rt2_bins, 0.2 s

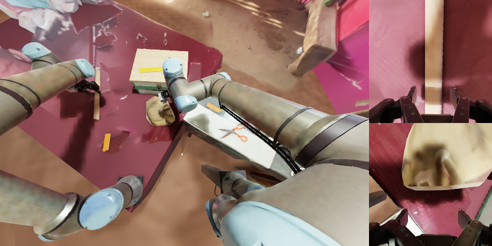R 483 25 73, 0 0 -100, 94 33 0, 87. L 614 609 35, 0 1 -100, -18 98 1, 62. Camera 180 -2 680, 30 -3 -95, -3 -100 2

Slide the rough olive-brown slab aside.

0 127 130 114 128 128 128 2 128 128 128 128 128 128 74
